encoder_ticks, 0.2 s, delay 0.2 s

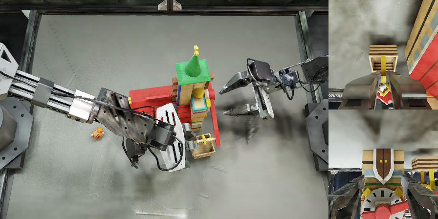R joints -37 -1 68 -61 -45 23, 75 -147 69, -12 86 -50, -99 -14 0, 54. L joints -11 21 10 23 34 143, -41 -60 84, 12 -50 -86, 98 21 1, 8. Camera -267 12 839, 38 0 -92, 1 -100 0
1623,2034,2818,1356,1540,2308,54,1925,2284,2160,2313,2433,3678,8

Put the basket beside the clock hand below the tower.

1623,2034,2818,1356,1540,2308,54,1920,2297,2175,2339,2420,3636,0
